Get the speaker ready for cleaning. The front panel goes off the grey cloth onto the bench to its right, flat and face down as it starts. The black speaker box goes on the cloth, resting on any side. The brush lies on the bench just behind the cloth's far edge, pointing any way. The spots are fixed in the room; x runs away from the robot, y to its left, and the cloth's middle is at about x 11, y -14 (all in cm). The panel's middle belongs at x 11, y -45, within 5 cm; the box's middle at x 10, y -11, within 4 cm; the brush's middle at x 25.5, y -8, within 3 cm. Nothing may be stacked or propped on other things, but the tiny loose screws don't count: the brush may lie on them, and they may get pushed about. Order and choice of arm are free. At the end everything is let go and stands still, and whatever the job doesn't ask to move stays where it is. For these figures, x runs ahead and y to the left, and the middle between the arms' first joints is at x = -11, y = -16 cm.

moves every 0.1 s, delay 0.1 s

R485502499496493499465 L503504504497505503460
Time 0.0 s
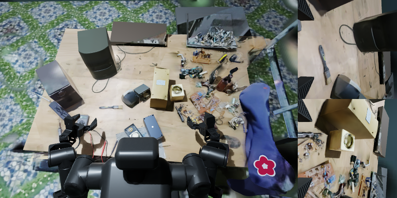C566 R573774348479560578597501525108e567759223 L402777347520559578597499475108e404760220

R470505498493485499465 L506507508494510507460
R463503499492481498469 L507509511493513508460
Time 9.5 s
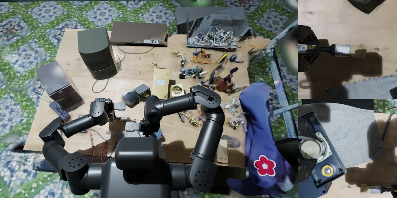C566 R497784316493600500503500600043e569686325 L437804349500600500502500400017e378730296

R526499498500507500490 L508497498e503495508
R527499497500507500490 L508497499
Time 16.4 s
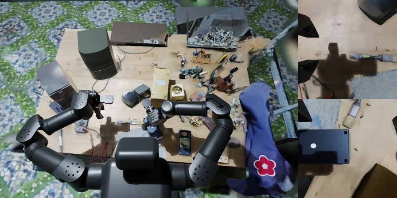C566 R507794332500600500592500539108e583702319 L421781351500600500501500400048e366709291

R497500501 L497499500
hold
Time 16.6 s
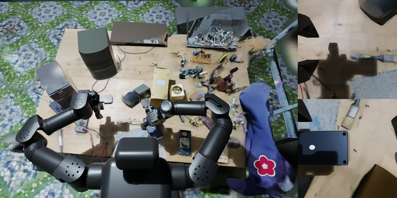C566 R506794332500600500592500539108e582702319 L420780351500600500501500400048e366709291

hold
hold
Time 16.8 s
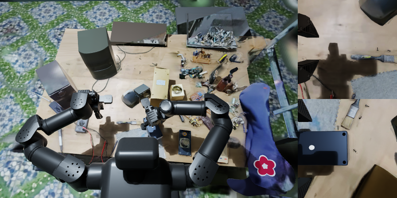C566 R506794332500600500592500539108e582702319 L420780351500600500501500400048e366709291

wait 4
R500507499
R500514498
R500516497
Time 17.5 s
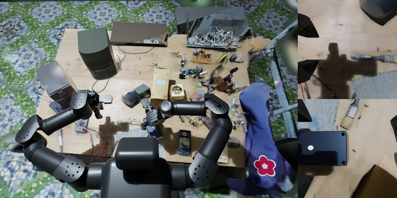C566 R505795332500600500592500538108e582703319 L419780351500600500502500400048e365709291

R500510498
R500508499
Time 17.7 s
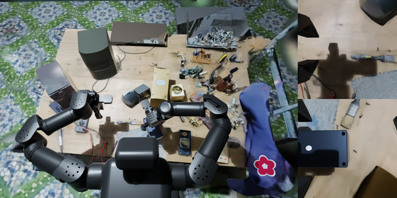C566 R505798332500600500592500538108e582704319 L419780351500600500501500400048e365709291

R501508500
R501509499
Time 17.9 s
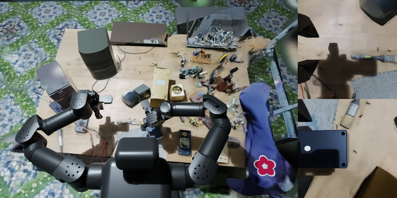C566 R505799332500600500592500538108e581705319 L420780351500600500501500400048e365709291

R501508499
R500507499
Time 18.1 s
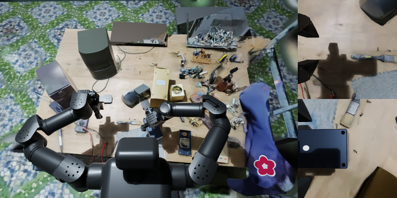C566 R505801332500600500592500538108e581705319 L420780351500600500501500400048e365709291

R500505499
R500505500
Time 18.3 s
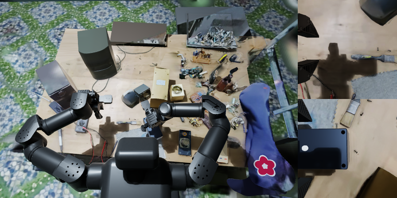C566 R505802332500600500592500538108e581706319 L420780351500600500501500400048e365709291

R501506500
R501504499
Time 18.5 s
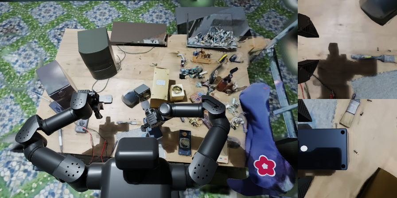C566 R505803332500600500592500538108e581706319 L420780351500600500501500400048e365709291

R501502499
hold
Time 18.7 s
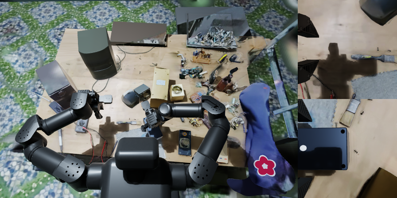C566 R505804332500600500592500538108e581707319 L420780351500600500501500400048e365709291

hold
R500500500500500500460
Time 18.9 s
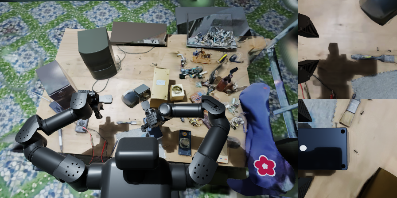C566 R505804332500600500592500538108e581707319 L420780351500600500501500400048e365709291

R500500500500500500460
R500500500500500500460
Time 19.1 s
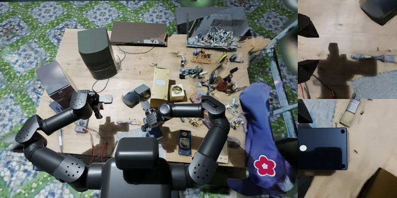C566 R505804332500600500592500538097e581707319 L420780351500600500501500400048e365709291

R500500500500500500460
R501500499500500500460
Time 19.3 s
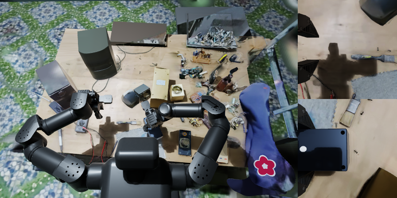C566 R505804332500600500592500538080e581707319 L420780351500600500501500400048e365709291

R500500499500500500460
R500500500500500500460
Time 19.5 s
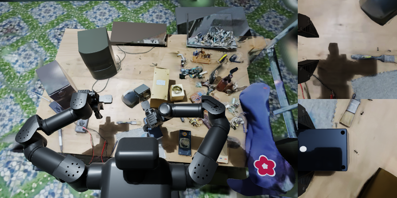C566 R505804331500600500592500538080e581707319 L420780351500600500501500400048e365709291

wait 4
R498481498500503500490
R496462496500506500490
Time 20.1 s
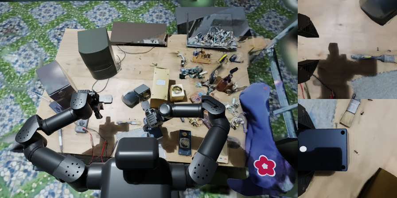C566 R505804331500600500592500538080e581707319 L420780351500600500501500400048e365709291

R484465491501507501490
R476479484501506500490
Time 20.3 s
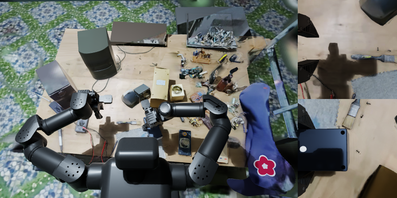C566 R504795330501600499595500532080e581704320 L420780351500600500501500400048e365709291

R474489478500504500490
R473494476500504501490
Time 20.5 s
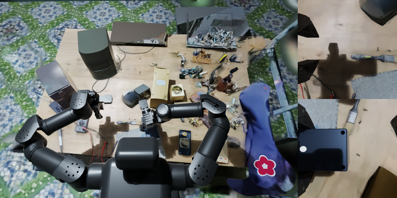C566 R501793328501600500596499529080e580704320 L420780351500600500501500400048e365709291

R472498475500505501490
R476499478499503501490e477499509
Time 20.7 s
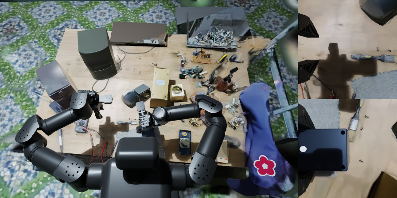C566 R495791324501600500597499525080e576705322 L420780351500600500501500400048e365709291

R476499478499503500490e474496509
R476499480501505499490
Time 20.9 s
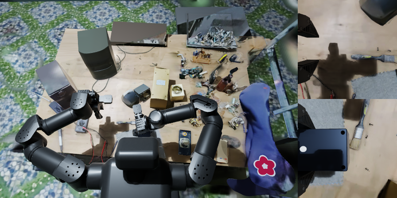C566 R489791318500600499598500521080e570706324 L420780351500600500501500400048e365709291

R481500482
R482503481500503501490
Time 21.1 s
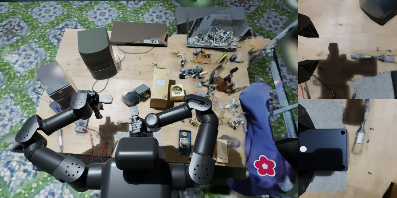C566 R484791315501600500598499518080e565707325 L420780351500600500501500400048e365709291

R478504481500505500490e472502504
R484503482e477496504
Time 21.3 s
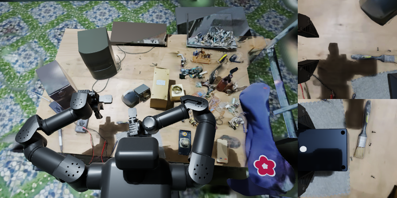C566 R480792312500600500599500514080e561708326 L420780351500600500501500400048e365709291

R488507489
R489512492
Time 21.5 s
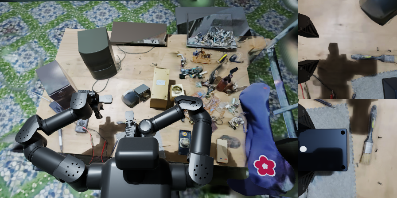C566 R477793309500600500599500514080e556708327 L420780351500600500501500400048e365709291

R490511490
R495511494
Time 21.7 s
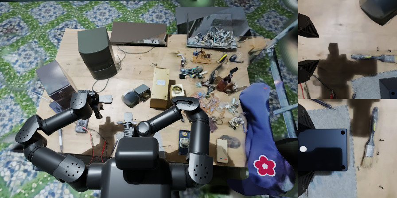C566 R475795307501600500599499514080e553709327 L420780351500600500501500400048e365709291

R498512498
R499512498
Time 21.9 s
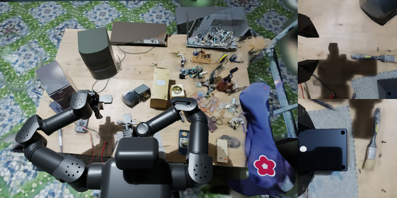C566 R474797307500600500599500514080e552710327 L420780351500600500501500400048e365709291

R499509498
R499507499
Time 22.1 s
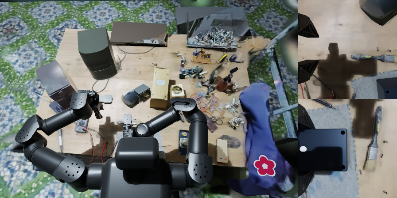C566 R474799306501600500599499514080e551711327 L420780351500600500501500400048e365709291

R500507500
R500507499
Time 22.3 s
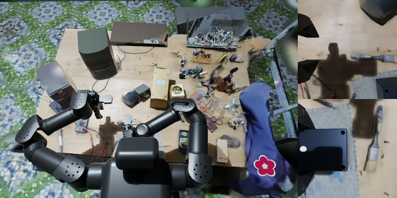C566 R474801306500600500599500514080e551712327 L420780351500600500501500400048e365709291

R500507499
R500506499
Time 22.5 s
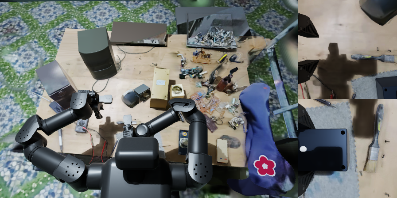C566 R474802306501600500599499514080e551713326 L420780351500600500501500400048e365709291

R500504499
R500502499
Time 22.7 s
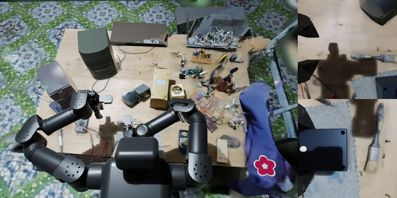C566 R474803306501600500599499513080e551713326 L420780351500600500501500400048e365709291

hold
hold
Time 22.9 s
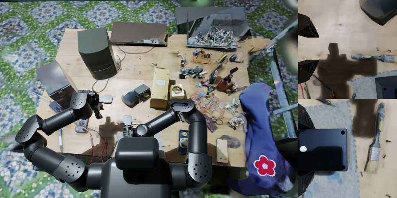C566 R474803306501600500599499514080e551713326 L420780351500600500501500400048e365709291

hold
R500499499500501500529
R500499499500501500529
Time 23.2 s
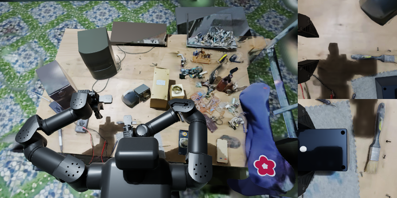C566 R474803306501600500599499513080e551713326 L420780351500600500501500400048e365709291

R500486499500500500526
R499472500500500501514
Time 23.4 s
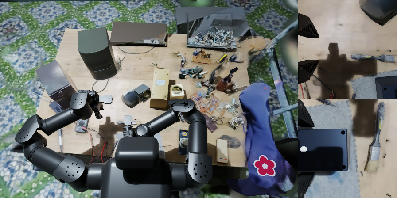C566 R474803306501600500599499513099e551713326 L420780351500600500501500400048e365709291

R498461502
R499457503
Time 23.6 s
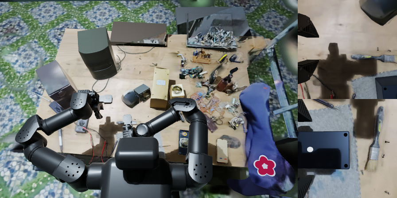C566 R474797305501600499599499513108e551711327 L420780351500600500501500400048e365709291

R499456503
R499457503
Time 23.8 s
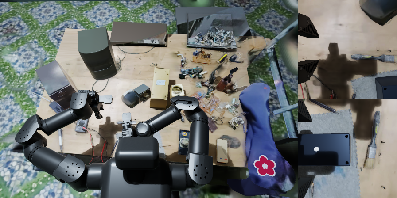C566 R474788305501600499599500513108e552707328 L420780351500600500501500400048e365709291

R499474503
R499490502
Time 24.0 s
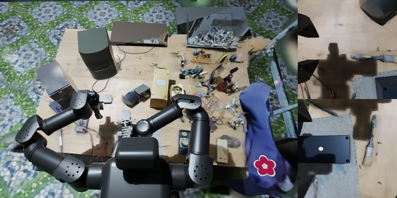C566 R474781306500600500599500513108e553704328 L420780351500600500501500400048e365709291

hold
hold
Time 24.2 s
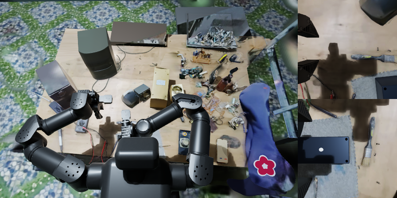C566 R474780306500600500599500513108e553704328 L420780351500600500501500400048e365709291

hold
hold
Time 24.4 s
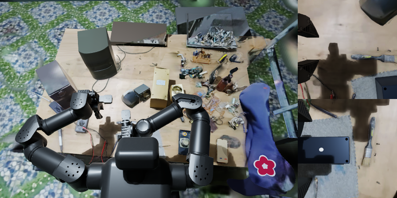C566 R474780306500600500599500513108e553703328 L420780351500600500501500400048e365709291

hold
hold
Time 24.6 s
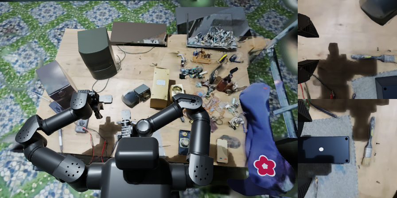C566 R474780306500600500599500513108e553703328 L420780351500600500501500400048e365709291

hold
hold
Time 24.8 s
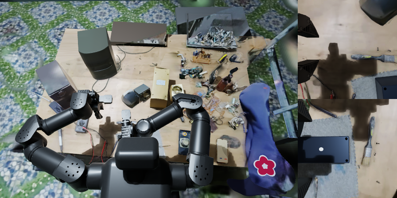C566 R474780306500600500599500513108e553703328 L420780351500600500501500400048e365709291

hold
hold
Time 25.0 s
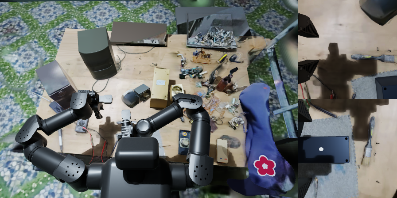C566 R474780306500600500599500513108e553703328 L420780351500600500501500400048e365709291

hold
hold
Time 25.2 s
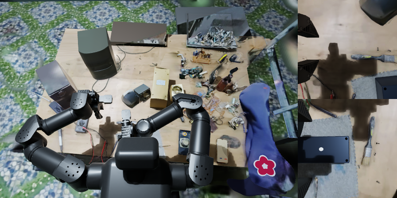C566 R474780306500600500599500513108e553703328 L420780351500600500501500400048e365709291

done
